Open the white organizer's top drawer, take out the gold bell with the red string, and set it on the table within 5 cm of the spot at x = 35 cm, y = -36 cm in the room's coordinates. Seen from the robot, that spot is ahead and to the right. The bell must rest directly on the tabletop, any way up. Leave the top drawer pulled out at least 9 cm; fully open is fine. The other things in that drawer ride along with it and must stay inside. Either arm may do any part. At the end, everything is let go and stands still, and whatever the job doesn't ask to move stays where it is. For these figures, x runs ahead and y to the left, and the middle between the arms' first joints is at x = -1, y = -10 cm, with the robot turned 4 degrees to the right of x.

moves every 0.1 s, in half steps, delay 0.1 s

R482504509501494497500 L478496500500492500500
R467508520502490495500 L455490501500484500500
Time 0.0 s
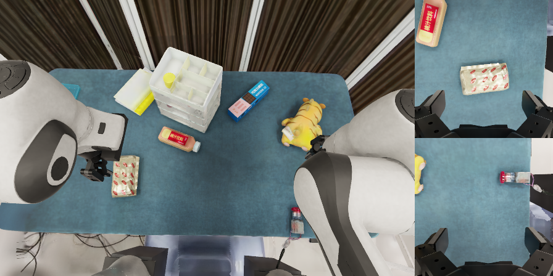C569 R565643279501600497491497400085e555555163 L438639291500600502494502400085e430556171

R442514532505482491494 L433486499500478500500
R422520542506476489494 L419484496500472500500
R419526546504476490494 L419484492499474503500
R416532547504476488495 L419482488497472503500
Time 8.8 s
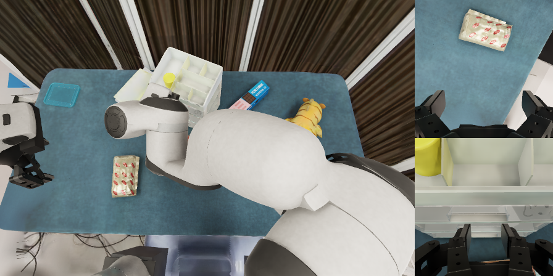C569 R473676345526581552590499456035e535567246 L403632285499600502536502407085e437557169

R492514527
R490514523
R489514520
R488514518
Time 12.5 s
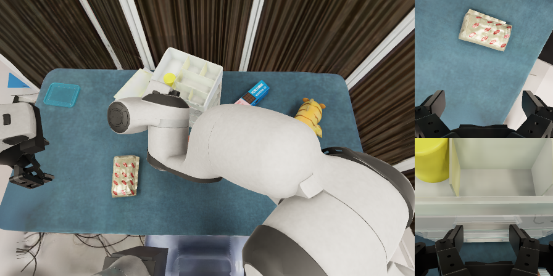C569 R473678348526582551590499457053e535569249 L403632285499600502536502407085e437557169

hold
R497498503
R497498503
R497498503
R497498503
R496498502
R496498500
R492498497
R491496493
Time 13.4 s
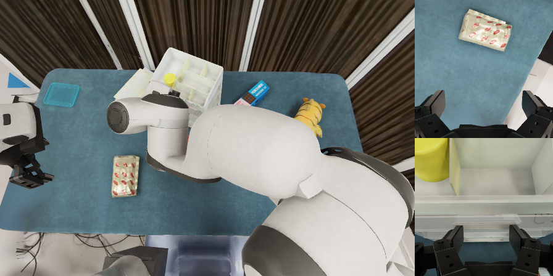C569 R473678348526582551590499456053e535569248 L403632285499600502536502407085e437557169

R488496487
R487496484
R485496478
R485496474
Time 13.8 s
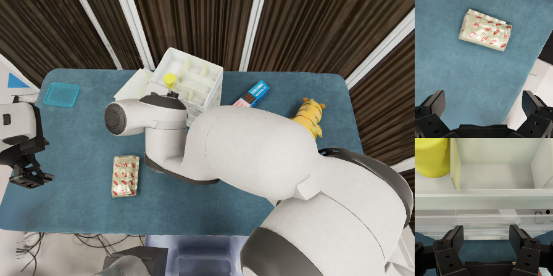C569 R472678347527582551589498455053e534569248 L403632285499600502536502407085e437557169

R483496468
R482496462
R482496456
R482496451
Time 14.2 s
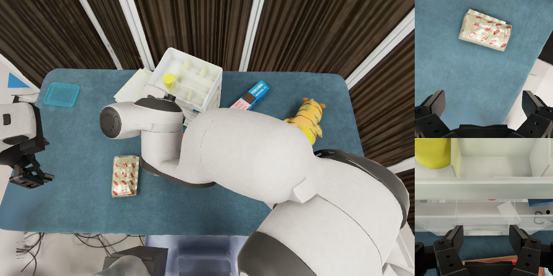C569 R470678344527582551589499454053e533569247 L403632285499600502536502407085e437557169

R483496447
R482496445
R480496441
R480496439
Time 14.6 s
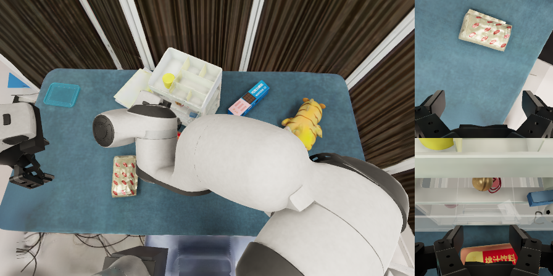C569 R467678339527582551589499454053e532568246 L403632285499600502536502407085e437557169

R481498437
R481498437
R481498437
R481500438
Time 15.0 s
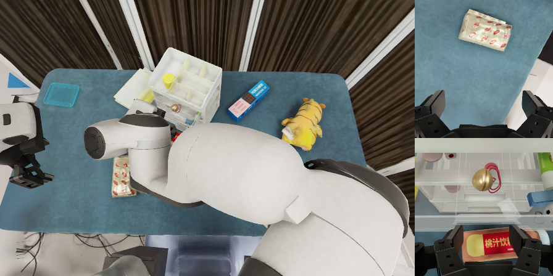C569 R463678332527582551589499454053e531566243 L403632285499600502536502407085e437557169

R485500441
R487500447
R493500455
R496502463
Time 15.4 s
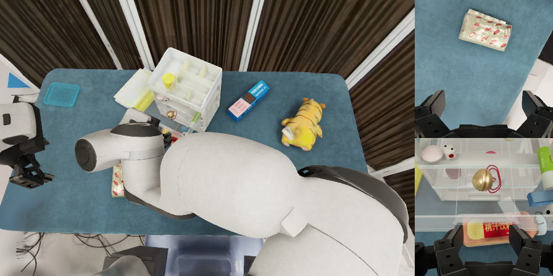C569 R460678326527582551589499454053e530565241 L403632285499600502536502407085e437557169

R499502472500494500490
R504502479500494500490
R506502483500494500491
R508504484
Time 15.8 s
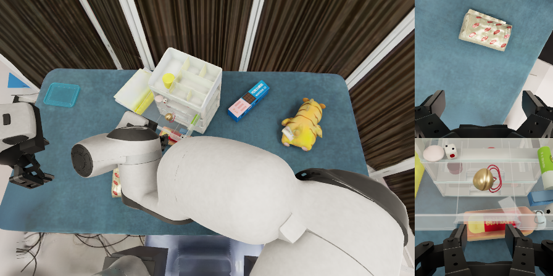C569 R459678324527582551589500454044e530565240 L403632285499600502536502407085e437557169

R508506484
R500500500500500500500
R500500500
R497498503
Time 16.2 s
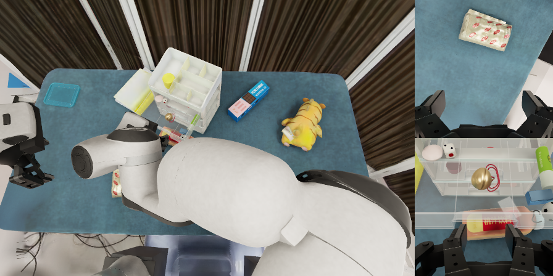C569 R459678323527581551589499455044e530564240 L403632285499600502536502407085e437557169

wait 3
R490498487
R482494471
R477472460496500502500
R476452452493500503500
R486414465485500506500
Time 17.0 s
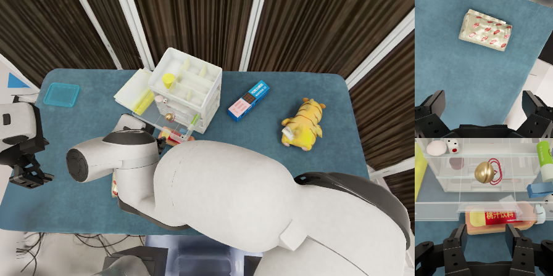C569 R456676320526582551589501454044e530564238 L403632285499600502536502407085e437557169

R498382479480498508500
R517370515472498511500
R530370546469498513500
R539416575469498513500
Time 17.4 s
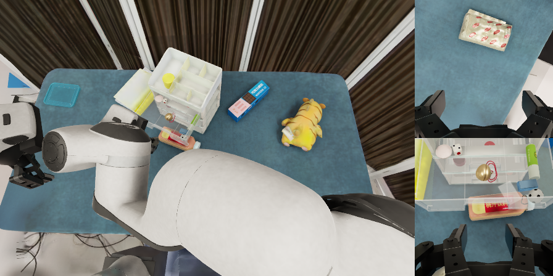C569 R454661316522588541588501452044e534559232 L403632285499600502536502407085e437557169

R540464592471498514500
R532504589474496511500
R523546577480496508500
R512566566483496507500
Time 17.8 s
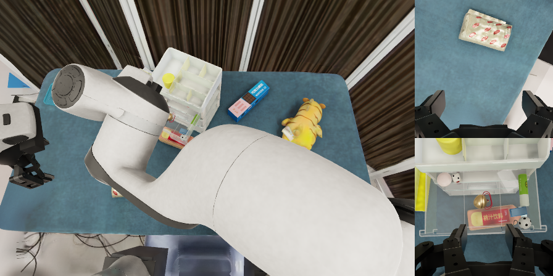C569 R462651328517594531587500451044e538558232 L403632285499600502536502407085e437557169

R500566552487496505500
R493564542491494506500
R490554534495494504500
R493546531497494503500
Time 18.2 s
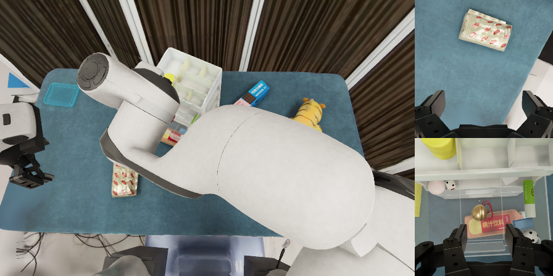C569 R465659333516595525587499450044e538561239 L403632285499600502536502407085e437557169

R495540530499494503500
R495534530501492502500
R495528530501492502500
R497526529502492499500
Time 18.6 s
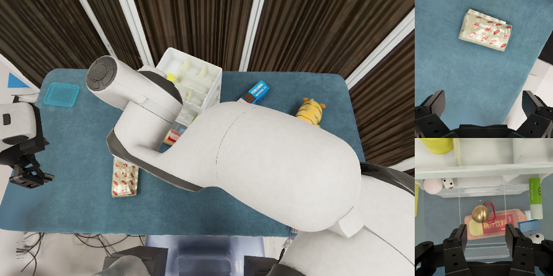C569 R465664334515596524587499450044e538563241 L403632285499600502536502407085e437557169

R497526529502492499500
R497528529502492499500
R496530528503494501500
R494526528503494501500
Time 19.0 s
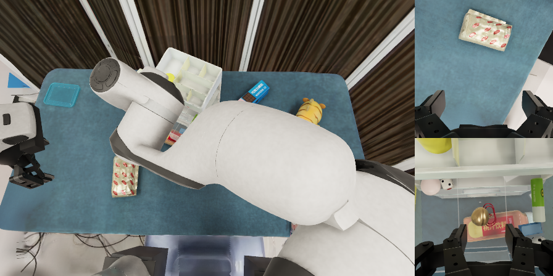C569 R465666335515596524587499451044e538564243 L403632285499600502536502407085e437557169

R493520526503494501500
R495516524502494499500
R494512522502494499500
R494510522502494499500
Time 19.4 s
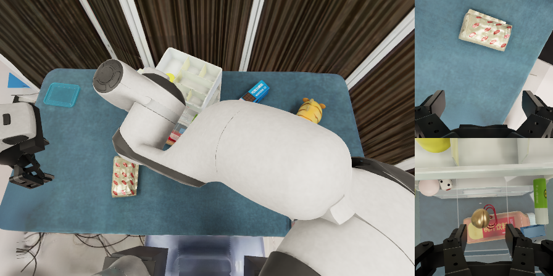C569 R465668335514596523587499451044e538564244 L403632285499600502536502407085e437557169

R494510522502494499500
R493510520
R493510516
R495506509
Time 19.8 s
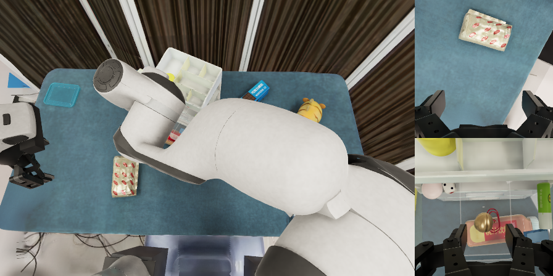C569 R465669337514596524588499452044e537565245 L403632285499600502536502407085e437557169

R497502503
hold
R501494497
R500494496
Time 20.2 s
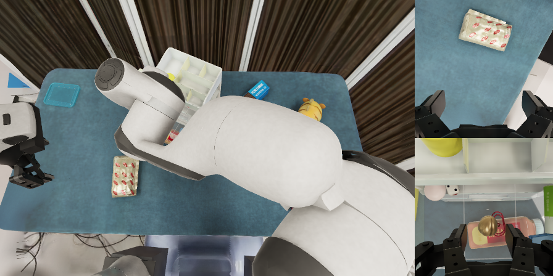C569 R464670339514596524588499453044e537567246 L403632285499600502536502407085e437557169

R503496497
R505496496
R505496496
R505496496
R505496496
R505496496
R505496496
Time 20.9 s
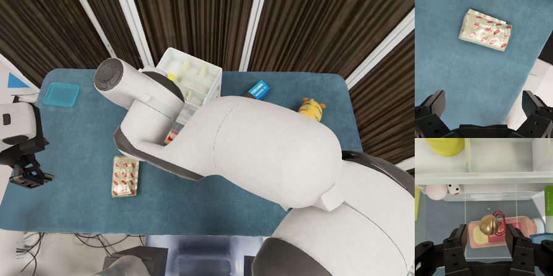C569 R464670339514596525588499453044e537567246 L403632285499600502536502407085e437557169

R505498496
R505500496
R504502494
R504504494
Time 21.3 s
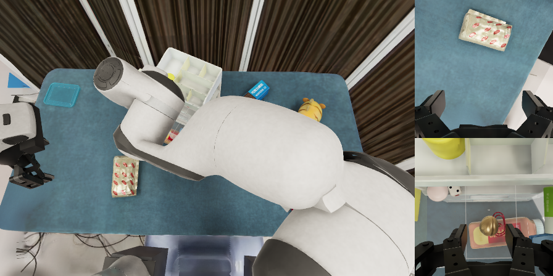C569 R464669339514596525588500453044e537566246 L403632285499600502536502407085e437557169

R504502494
R502502495
hold
hold
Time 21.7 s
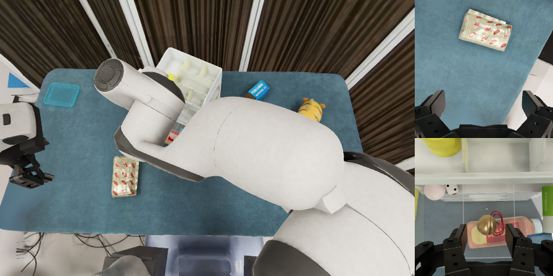C569 R465669338514596525588499453044e537566246 L403632285499600502536502407085e437557169

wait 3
R501512502
R503524503499502503500
R503530503
R500532506
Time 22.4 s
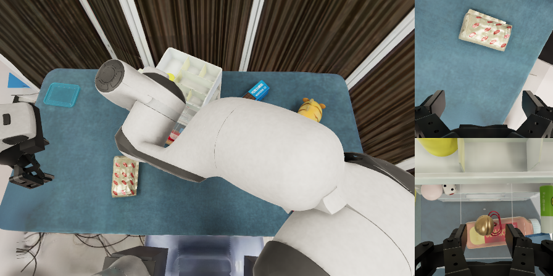C569 R466670338515596524588498453044e537566245 L403632285499600502536502407085e437557169

R497532508
R493530509
R490530513
R488532513
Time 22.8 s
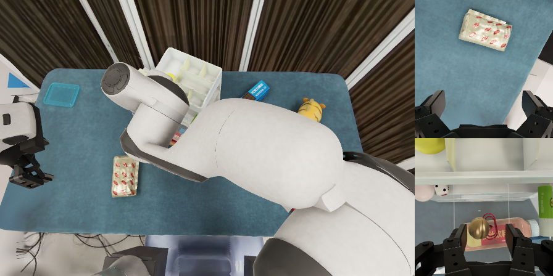C569 R467673338515596524588498453044e537566246 L403632285499600502536502407085e437557169

R488526513
R487522512
R487516512
R487514512
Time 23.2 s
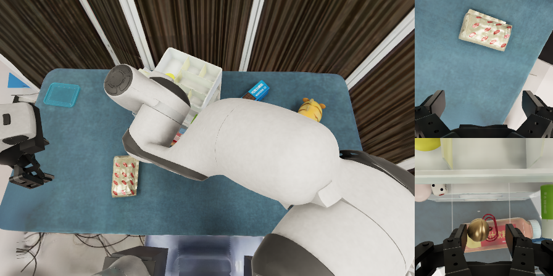C569 R467675338514596523588498453044e537567247 L403632285499600502536502407085e437557169

R487512512
R487512512
R489512511
R490508508
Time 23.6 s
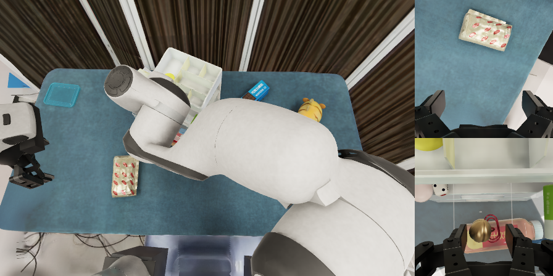C569 R467676338514596524588499453044e537567247 L403632285499600502536502407085e437557169

R492504507499500503460
R494498507498500501460
R494494507500500500460
R497494503500500500472
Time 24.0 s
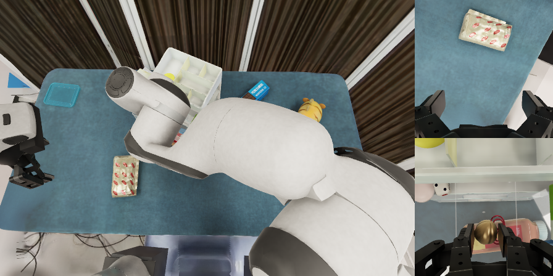C569 R466677339513596524588500453027e537568248 L403632285499600502536502407085e437557169

R498496501500500500474
R501498497497498499474
R500500496497498499474
R502500495
hold
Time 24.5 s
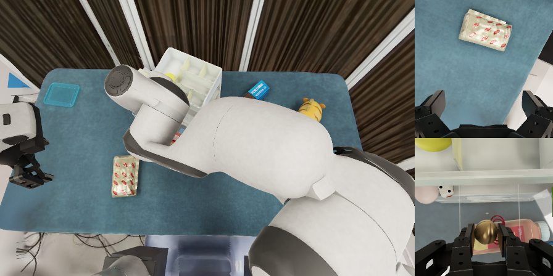C569 R465676339513596524588500453026e537568248 L403632285499600502536502407085e437557169

hold
hold
R501480497
R500460496
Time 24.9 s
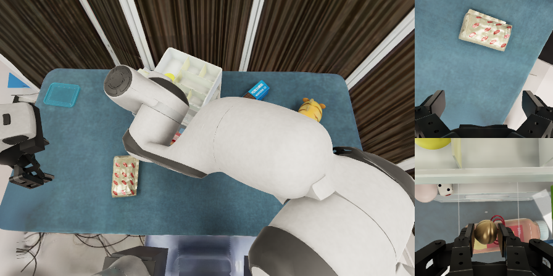C569 R465676339513596524588500453026e537568248 L403632285499600502536502407085e437557169

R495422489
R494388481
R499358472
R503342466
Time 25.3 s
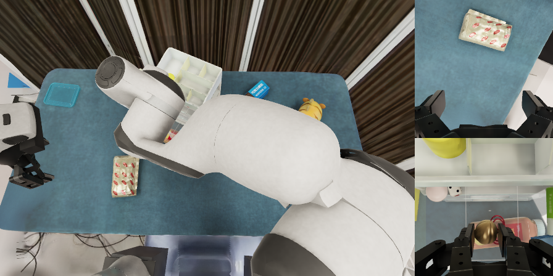C569 R464668339513596524589499454026e537566246 L403632285499600502536502407085e437557169

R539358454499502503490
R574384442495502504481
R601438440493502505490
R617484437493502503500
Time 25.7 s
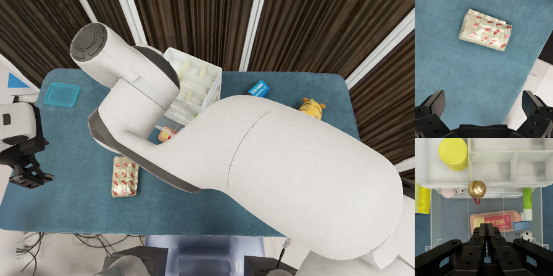C569 R466647335511597522589500454002e540559237 L403632285499600502536502407085e437557169

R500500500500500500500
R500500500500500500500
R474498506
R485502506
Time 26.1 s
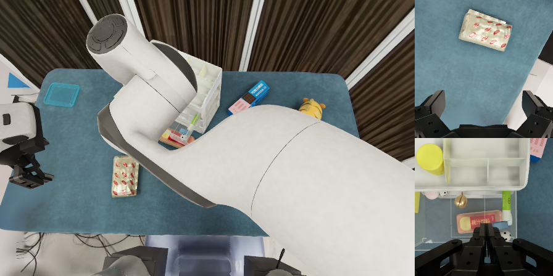C569 R473644332511597520589499454001e543556231 L403632285499600502536502407085e437557169

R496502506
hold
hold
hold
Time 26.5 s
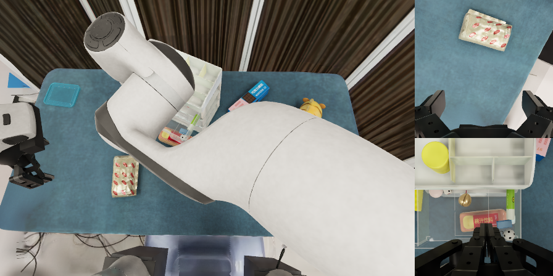C569 R472644333511597520589500454001e543556232 L403632285499600502536502407085e437557169

hold
R495516509506502498514
R487530516509502496507
R477554529515502494523
R466572538519502492511
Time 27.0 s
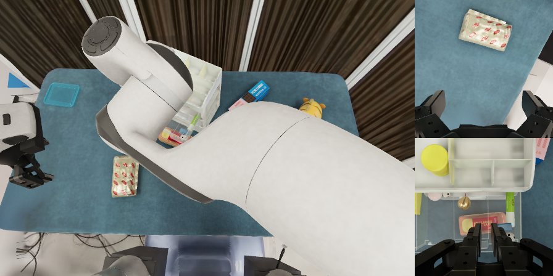C569 R472645334513597523589498454011e542557233 L403632285499600502536502407085e437557169

R465570536516502496515
R466574540516502496519
R472568542516502496516
R478560541517500495516
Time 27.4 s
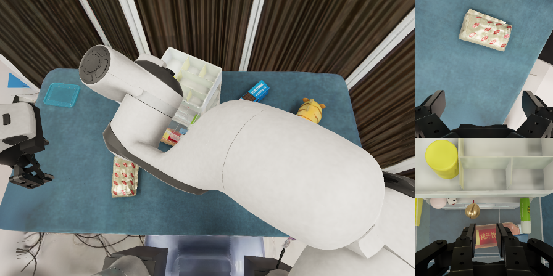C569 R468656338519593530588498453029e538561239 L403632285499600502536502407085e437557169

R484552535513500499505
R487544527507500501500
R492534523
R496524521
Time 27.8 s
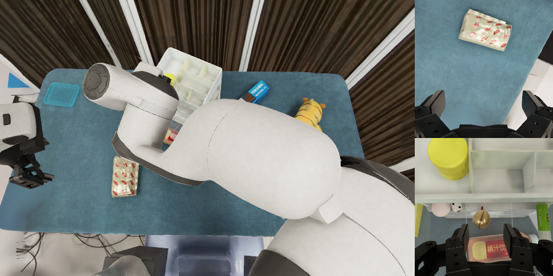C569 R466665342521591535588497453040e535566244 L403632285499600502536502407085e437557169

R495518519
R495512513
R496510510
R496512510
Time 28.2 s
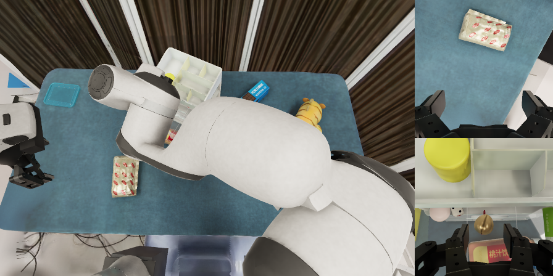C569 R466668345521591535588497453040e535568247 L403632285499600502536502407085e437557169

R496514512
R498516512
R496512510
R495508509
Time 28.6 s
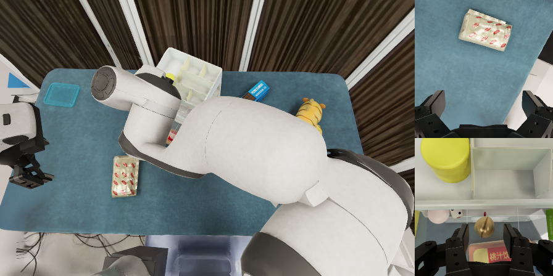C569 R467670345522591535588497453040e534569247 L403632285499600502536502407085e437557169

R494502507
R493498505
R495498504
R497498503
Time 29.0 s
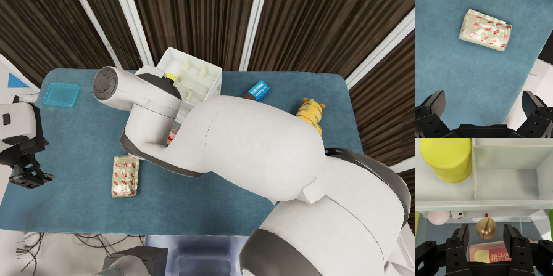C569 R466671346521591535588498453040e534569248 L403632285499600502536502407085e437557169

hold
hold
hold
hold
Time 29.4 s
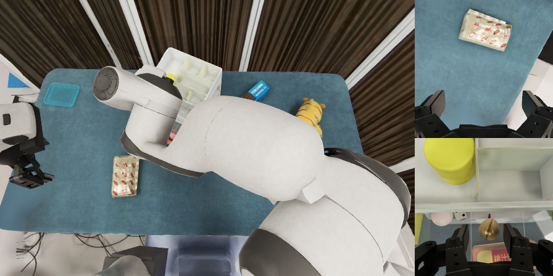C569 R466671347520591536588499453040e534569248 L403632285499600502536502407085e437557169

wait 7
R503500497
hold
hold
hold
hold
hold
R502496499
hold
hold
hold
hold
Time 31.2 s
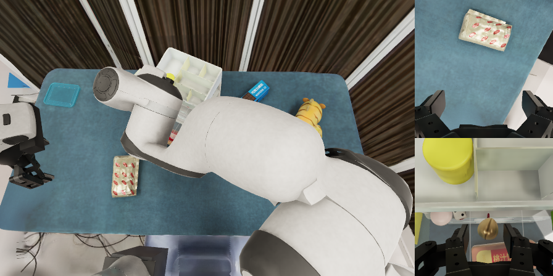C569 R466671346520591536588499453040e534569248 L403632285499600502536502407085e437557169

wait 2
R503512501
R503522503
R504526505
R504528505
R501528508
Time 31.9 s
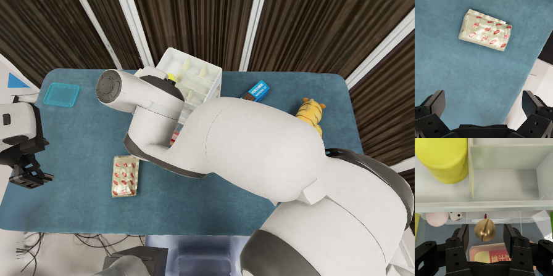C569 R467673346520591536588499453040e534569248 L403632285499600502536502407085e437557169

R497528510
R495528513
R495528513
R492524512
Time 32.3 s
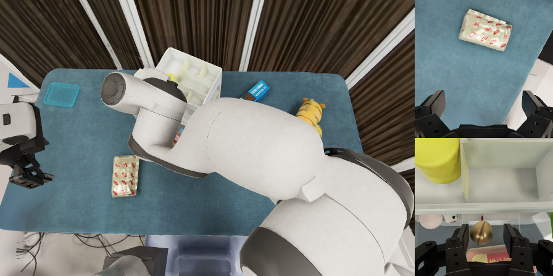C569 R468675346520591536588499453040e534569248 L403632285499600502536502407085e437557169

R491518510
R489514511
R489510509
R489510509
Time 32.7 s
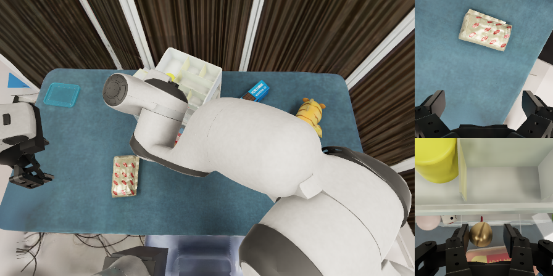C569 R469676347520591536588499453040e534570249 L403632285499600502536502407085e437557169

R489510509
R489508509
R490506508
R490502508499498503460
R494500507501498502460
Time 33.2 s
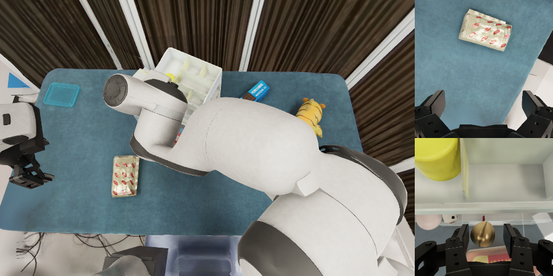C569 R468677347520591536588499453039e534570250 L403632285499600502536502407085e437557169

R497500503498498501461
R501502497497498499475
R501502497497498499475
R501502497497498499475
